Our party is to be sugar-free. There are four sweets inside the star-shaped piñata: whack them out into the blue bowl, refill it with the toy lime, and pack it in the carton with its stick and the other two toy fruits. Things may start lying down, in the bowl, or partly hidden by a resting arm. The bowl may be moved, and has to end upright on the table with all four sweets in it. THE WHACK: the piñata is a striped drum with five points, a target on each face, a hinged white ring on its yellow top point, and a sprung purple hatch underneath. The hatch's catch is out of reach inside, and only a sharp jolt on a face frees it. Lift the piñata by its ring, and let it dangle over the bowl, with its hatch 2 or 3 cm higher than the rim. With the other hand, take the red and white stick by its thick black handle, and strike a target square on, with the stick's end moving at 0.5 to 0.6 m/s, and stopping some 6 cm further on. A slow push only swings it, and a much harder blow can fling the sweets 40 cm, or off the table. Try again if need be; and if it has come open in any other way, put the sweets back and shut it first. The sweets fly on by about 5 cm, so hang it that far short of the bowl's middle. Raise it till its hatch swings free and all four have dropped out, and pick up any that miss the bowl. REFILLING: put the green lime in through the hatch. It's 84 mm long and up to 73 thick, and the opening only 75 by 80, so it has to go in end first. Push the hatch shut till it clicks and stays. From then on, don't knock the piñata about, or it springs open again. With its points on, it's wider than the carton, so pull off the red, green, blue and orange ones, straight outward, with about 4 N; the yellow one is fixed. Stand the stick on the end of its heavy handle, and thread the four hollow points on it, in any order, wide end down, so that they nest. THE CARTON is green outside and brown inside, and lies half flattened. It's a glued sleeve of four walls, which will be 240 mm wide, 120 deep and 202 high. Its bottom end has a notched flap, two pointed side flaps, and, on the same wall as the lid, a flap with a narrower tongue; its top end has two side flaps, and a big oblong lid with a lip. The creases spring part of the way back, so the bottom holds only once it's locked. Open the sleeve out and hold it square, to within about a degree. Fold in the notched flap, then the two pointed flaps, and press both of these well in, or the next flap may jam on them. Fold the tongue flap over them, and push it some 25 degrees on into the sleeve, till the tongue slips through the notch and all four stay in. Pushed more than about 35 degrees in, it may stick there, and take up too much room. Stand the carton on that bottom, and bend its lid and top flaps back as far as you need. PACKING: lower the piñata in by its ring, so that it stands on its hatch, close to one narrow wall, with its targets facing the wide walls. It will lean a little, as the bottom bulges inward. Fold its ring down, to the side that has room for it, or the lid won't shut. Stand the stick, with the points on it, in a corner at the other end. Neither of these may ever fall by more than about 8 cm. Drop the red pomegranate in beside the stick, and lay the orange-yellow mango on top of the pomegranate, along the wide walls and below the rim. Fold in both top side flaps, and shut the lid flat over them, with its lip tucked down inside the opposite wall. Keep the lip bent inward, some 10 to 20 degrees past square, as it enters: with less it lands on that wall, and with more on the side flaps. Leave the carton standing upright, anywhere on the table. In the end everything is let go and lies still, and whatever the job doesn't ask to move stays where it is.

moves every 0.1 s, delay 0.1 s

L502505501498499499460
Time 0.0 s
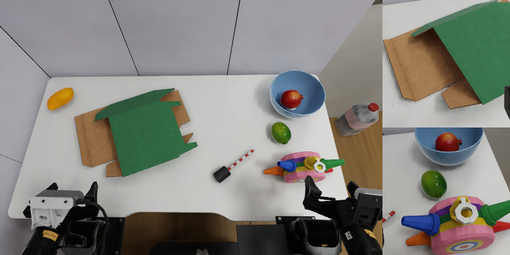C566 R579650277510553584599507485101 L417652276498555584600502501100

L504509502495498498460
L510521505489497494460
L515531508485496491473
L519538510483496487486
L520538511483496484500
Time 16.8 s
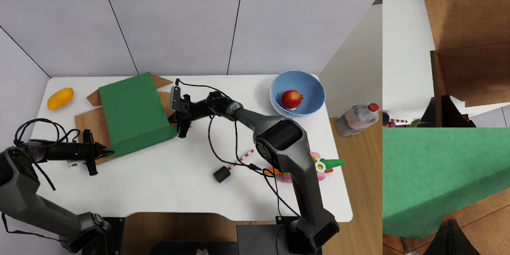C566 R470698343426566508510499599000 L421699314565573521466503594002

R502497495
R501496496
R501496496
R501496495
R501496495
R501496495
R501496495
R500497495
R500497495
R500498495
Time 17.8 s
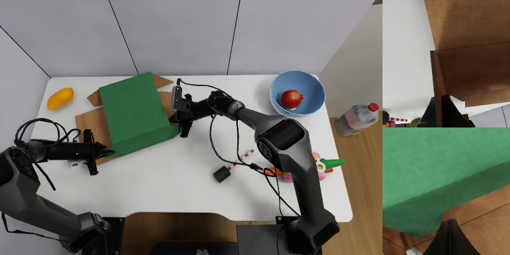C566 R471698343426566508510499600000 L422699314565573521466503594002

R499498495
R499498496
R499498495 L499500499500499500540
R499498496 L499500499500499500540
R499499496 L500500498501500500532
R500499498 L499500497501501501513
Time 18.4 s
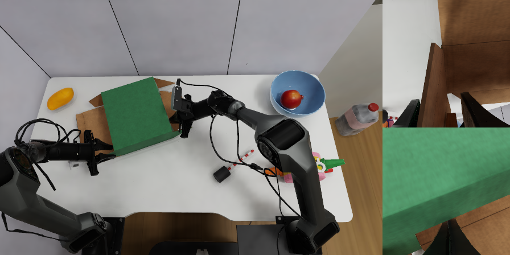C566 R471698342425566506509500600000 L422699313566572521465504593037

L500499497
L500499497502501503500
L504497499501501505500
L506496502501501508500
L505496503501501507500
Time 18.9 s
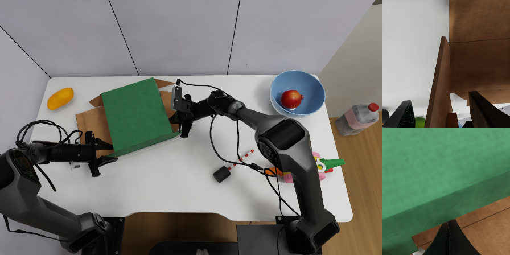C566 R471697342425566506508500600000 L424698312565574521464505593045

L504496503501501506500
L503497503501501506500
L504497503501502507500
L503497502501502507500
L502498502501502507500
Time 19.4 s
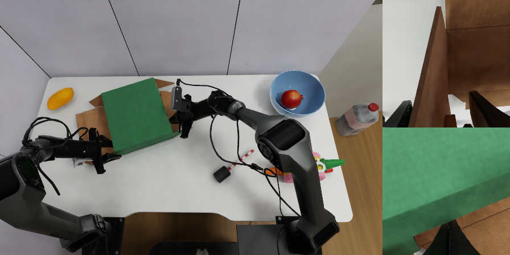C566 R471697342425566506508500600000 L428696314560577521463504593045

L501498501501502507500
L500499501501502506500
L498500500501502504500
L496501499501503503500
L496501499502503503500
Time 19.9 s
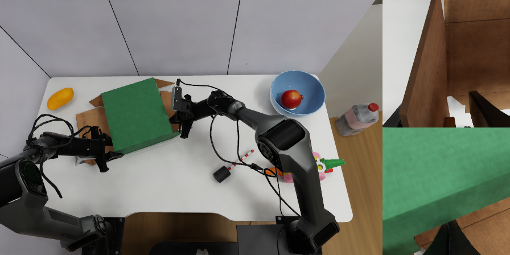C566 R471697342425566506508500600000 L429696315557580520462503593045

L496501499502503503500
L496500499502503503500
L496500500502503503500
L496500500502503503500
L496500500502503503500
L496500500502503503500
L496500500502503503500
L497500500502502503500
L497500501502502502500
L498500501
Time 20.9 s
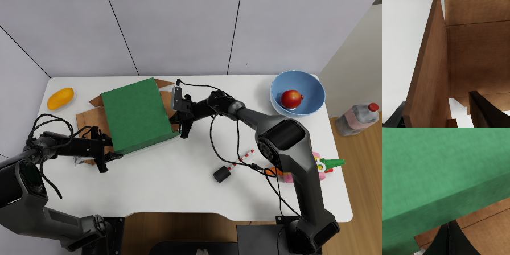C566 R471697342425566506508500600000 L429696314555581520463502593045

hold
hold
R505498502 L499500501501501501460
R511496504 L499500501501500500460
R523492509 L498500502500500500470
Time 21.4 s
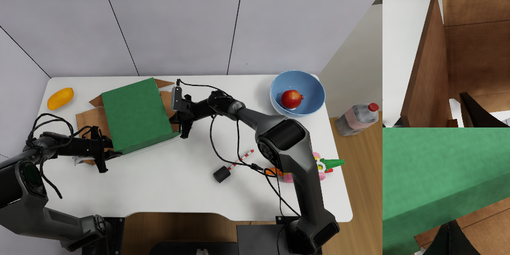C566 R472697342425566506508500600000 L429696314555581520464501593021

R534489515 L498500503500500500489
R529492514 L500502499497498499500
R531499517500502497500 L500502500497498499500
R533505519500504495500 L500502500497498499500
R530507517499504495500 L500502500497498499498
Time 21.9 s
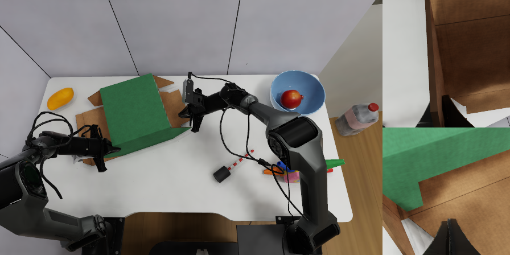C566 R482694346426567506509501600000 L428695315554581521467498594003

R532510522499506494500 L500502500497498499498
R533513525499506493500 L499502499497499499498
R532515527500507492500 L499502498498500499498
R532518528500507492500 L498502490498506499498
R531520526499507492500 L497502483498511499498
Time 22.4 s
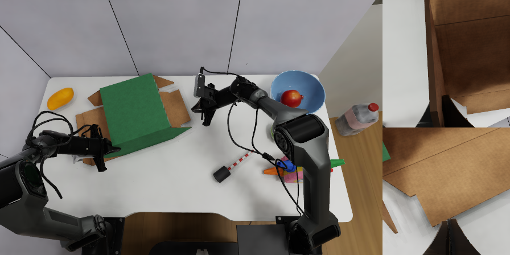C566 R494698354433573510515501599000 L428695315554581520467498594003

R523516521499505494500 L498502483498511499498
R515511515500504496500 L499503477499515499498
R509507509500503498500 L498503474499517499498
R506506507 L499503474499517500498
R505505507 L500503475499516499498
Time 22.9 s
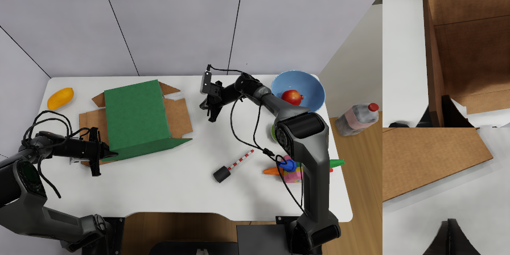C566 R501702359438578512520500598000 L426695310557581513480498598002

R504505506 L500503476499514499499
R504505506 L500503477499513499499
R504505506 L501503479498512499499
R504505506 L501503480498511499499
R504504506 L502503483498508499499
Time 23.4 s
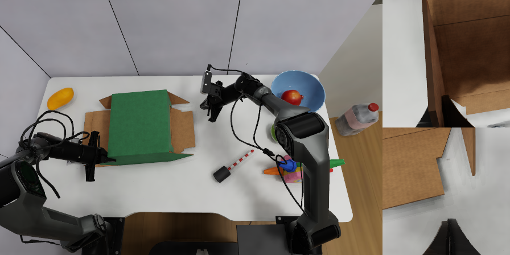C566 R501702359438578513521501598000 L425695305558582506493497600002

R504504506 L502503483498509499499
R503504505 L501503482498509499499
R502503505 L501503481498509499499
R502502505 L502503484498507499499
R502502505 L502503486498505499499
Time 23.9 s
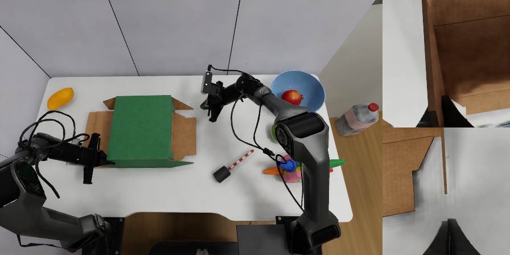C566 R502703359438578512521501598000 L425696302558582502500497600002

R502502505 L502503488497504499499
R502502505 L502503488497504499499
R502502505 L502503488497504499499
R502502504 L502503488497504499499
R501501503 L503503488497504499499
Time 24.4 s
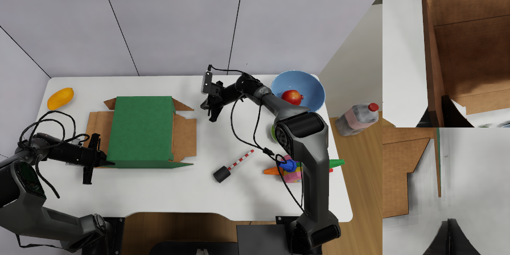C566 R502703360439578512521501598000 L425696302558582502501497600002

R501500503 L503503488497504499499
R500500502 L502503488497504499499
R501501502 L502503488497504499499
R501501502 L503503488497504499499
L503503488497504499499
L502503488497504499499
L502503488497504499499
L503503488497504499499
L503503488497504499499
L502503488497504499499
L502502488497504499499
L503502487497504499499
L502501486497504499499
L502501485497504499499
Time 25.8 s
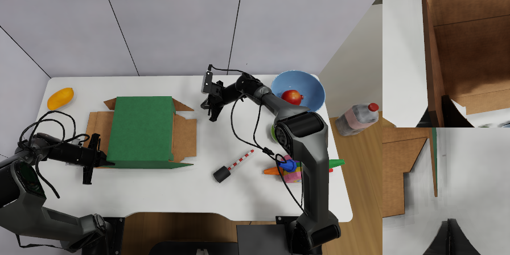C566 R502703360439578513521501598000 L425695302558582502501497600002

L503500485497503499499
L503500487498503499499
L503500489498503499499
L502500490
L502500491
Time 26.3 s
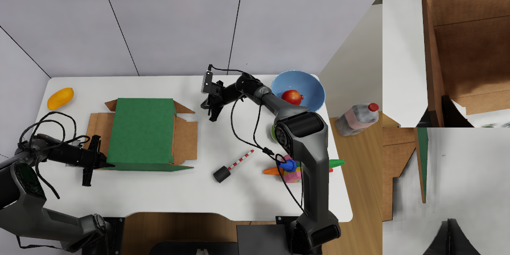C566 R502703360439578513521501598000 L425695300558582500503498600002

L502500491
L502500491
L502500491
L502500491
L502500492
L502500495
L502500497
L502500498
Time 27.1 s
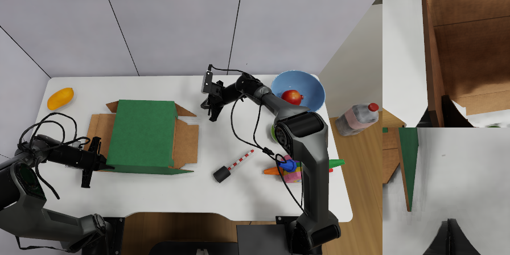C566 R502703360439578513521501598000 L425695298558582498505499600002

L502500498
L502500498
L502500498
L502500498
L502500498
L502500499
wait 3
R493502501
R486503502
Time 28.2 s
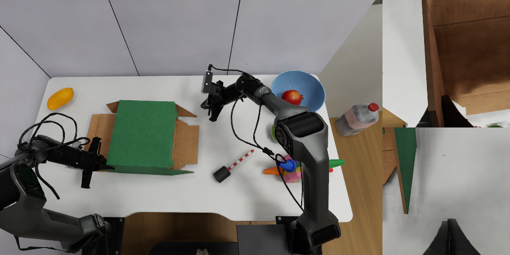C566 R502703360439578513521501598000 L425695298558582498506498600002

R473506500
R462508496 L501500500498499500499
R463507483499499502500
R471506473499500503500 L500500501
R478504466500500504500
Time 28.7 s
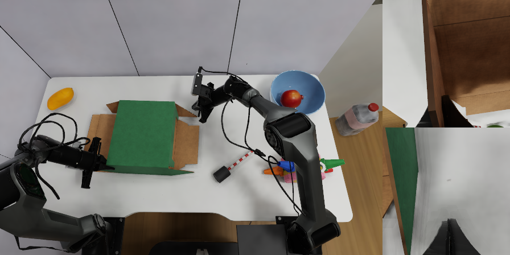C566 R492706359439578513522501598000 L425695298558581498505499600002

R480499463501500505500
R474494467502499505500 L500500502
R468493469501499506500 L500500503
R462494475501498506500 L500500503
R460494480501498506500 L500500503
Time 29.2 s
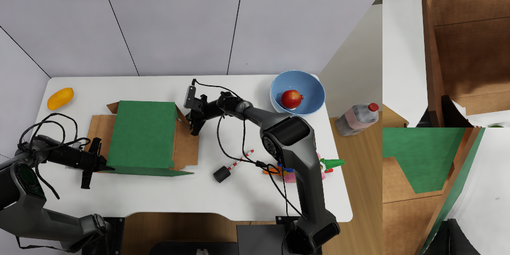C566 R484708349435575516524500597000 L425695297558581496505500600002

R470494484500498505500 L500500503
R476495483499497504500 L500500503
R494494480498495503500 L500500503
R511494478498495503500 L500500503
R510494478497494502500 L500500503
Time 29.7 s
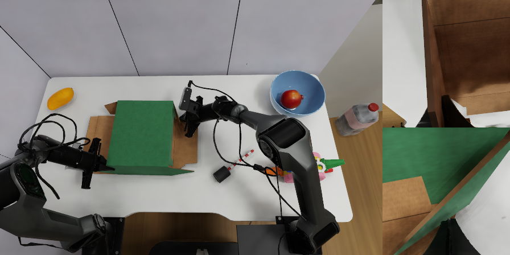C566 R481708348434573520527498596000 L425695297558581496504502600002

R517492475497496501500 L499500503
R524491473496499499500 L499500503
R519492478497500499500 L498500503
R514491473496501498500 L498500503
R510491465496502496500 L498500503
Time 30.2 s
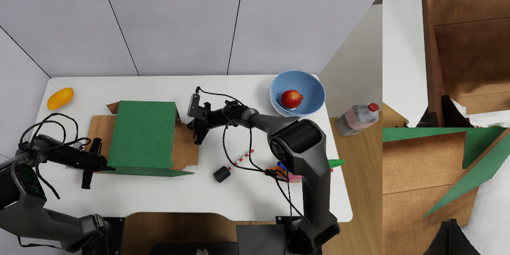C566 R489706339435574515524501597000 L426695297558581496505502600002

R509492464496502495500 L498500503
R507493459496502494500 L498500503
R507493456496501494500 L498500503
R507494458497501494500 L498500503
R507494458498501495500 L498500503
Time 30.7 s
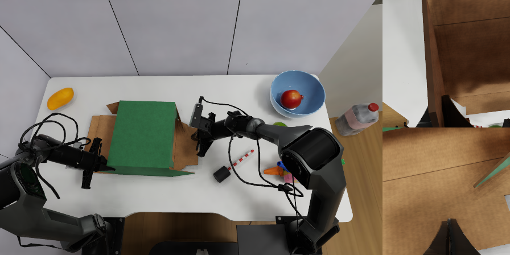C566 R492703326441579514528505596000 L426695297558581496505502600002

R508495456499501495500 L498500502
R507495459499501495500 L498500502
R506496458499499495500 L498500502
R505496457500499496500 L499500502
R505497459500498496500 L499500502
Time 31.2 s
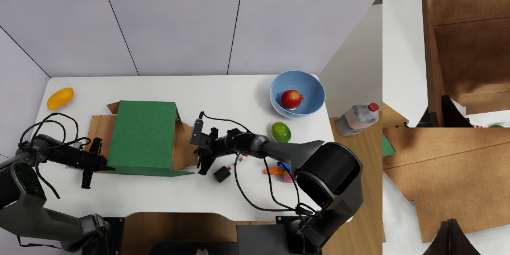C566 R495700309447584512529505595000 L426695297558581495506502600002

R497502459501497497500 L498500502
R491506459501496497500 L498500502
R491507466501496497500 L498500502
R483510474500497497500 L499500502
R476515481500497498500 L499500502
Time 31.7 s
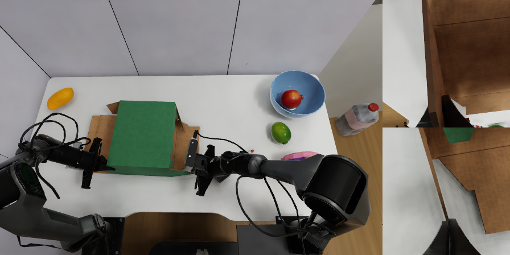C566 R492702294450586511525502597000 L426695297558581495506502600002

R478515497501497499500 L499500502
R483511512 L499500502
R488505526502499501500 L499500502
R490501534501500503500 L499500502
R485500533501500504500
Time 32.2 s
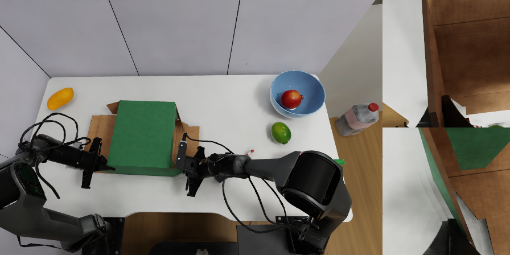C566 R485706297450586511522501598000 L425695297558581496505501600002

R480499530501500506500
R475499524501500507500
R473498519501500508500
R486497512501500506500
R499495508501500504500 L500500498
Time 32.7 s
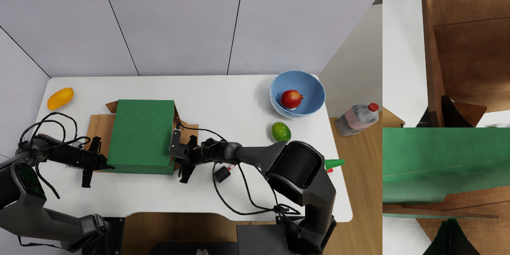C566 R477708307444582511521502598000 L425695298558581497504501600002

R518493504 L500500498
R532493500501499501500
R531494496 L500500498
R533496495500493500500 L500500498
R534497496500490499500
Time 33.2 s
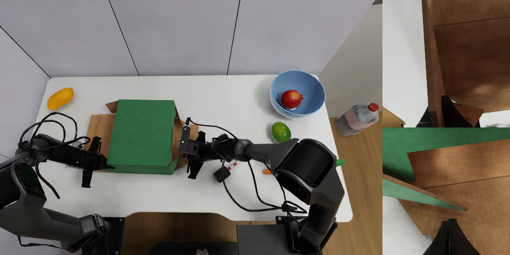C566 R485706310443581514522499598000 L425695298558581497504501600002

R532498496500489499500
R527503495500487498500
R521506494499487497500
R517508493499487497500
R514509493498489497500
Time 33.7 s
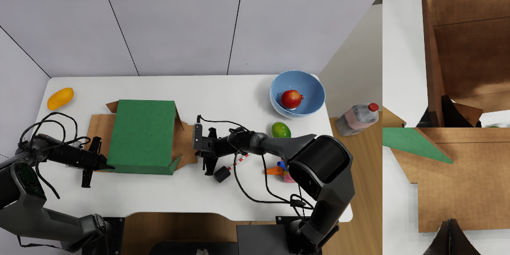C566 R497706312444583508510498599000 L425695298558581497505500600002

R511509493498491497500
R508507494498493498500
R506505495498493499500
R505506495498493499500
R505506495497493499500
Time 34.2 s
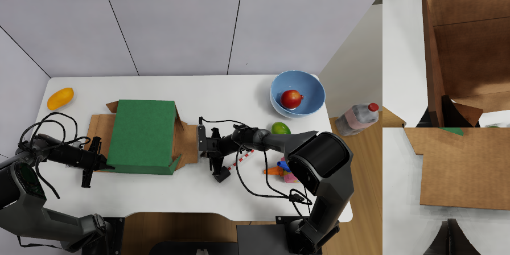C566 R501709311447585502501498600000 L425695298558581497505500600002

R505507495497493499500
R503504495498495499500
R501502495498497500500
R499501495
R499500495
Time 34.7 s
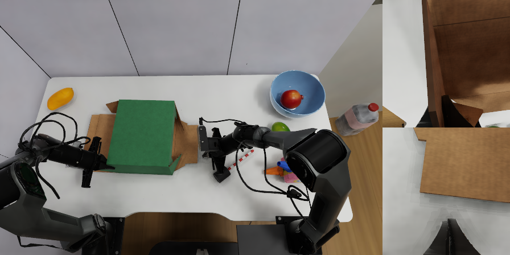C566 R503711311448586499496499600000 L425695298558581497505500600002

R499500495
R499500494
R499500494
R499500495
R499500494
R499500494
R499500495
R499500495
R499500494
R496503495
R494506496498497500500
R489508497499497500500
R485509498499497501500
R481506497499497501500
R479503497
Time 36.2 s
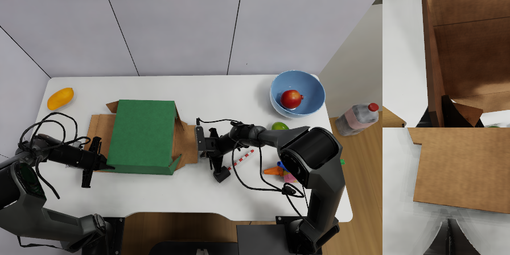C566 R500714312448586497494500600000 L425695298558581497505500600002

R480498497
R481496497
R482489496499499499500
R484483495500499498500
R483478495
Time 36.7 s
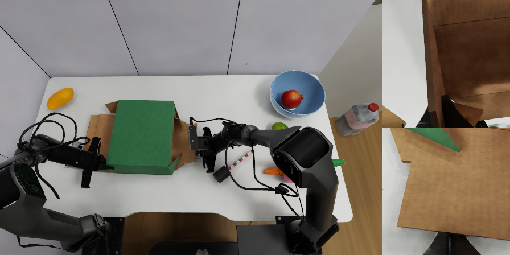C566 R495714313450586498495500600000 L425695298558582497504501600002

R481472494499498502500
R478469494499497505500
R476468494499497506500 L502500500499501500499
R469463495500497509500 L503500500
R461459495500497512500 L503500500499501499499
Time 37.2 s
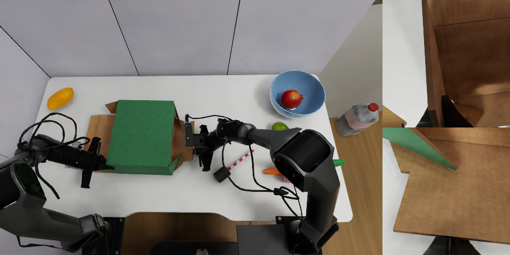C566 R492709313451587496496502600000 L425695298558581497504501600002

R460463494501497513500 L504499499
R463470493500498513500 L504499499
R467478493500498512500 L504499499500502498499
R468482493500497511500 L504499499500502498499
R468485493499498510500 L505499499500502498499
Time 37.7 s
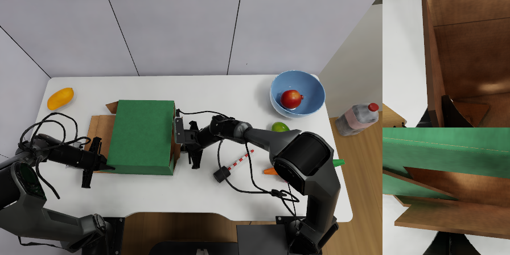C566 R481701314441580497495501600000 L425695298558581496504502600002

R467487492499498510500 L505498499500502498499
R470489491499498509500 L506498498500503497499
R473492491499497508500 L507498498500503497499
R475493490500496507500 L508497498500503497499
R474492489500496507500 L510496497499503496499
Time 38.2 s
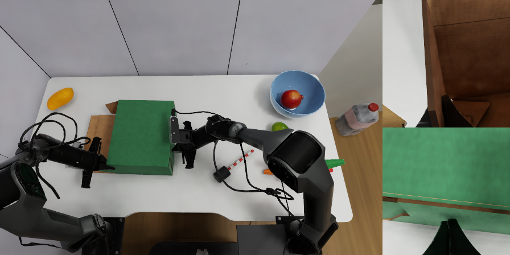C566 R475701314435576496495501600000 L425695298558582496504502600002

R475492488499497506500 L510496497499503495499
R475493487499497506500 L510496497499503495499
R474494486499497506500 L511496497499504495499
R474495486499496505500 L511496497500504495499
R474495485498496505500 L512496497500504495499
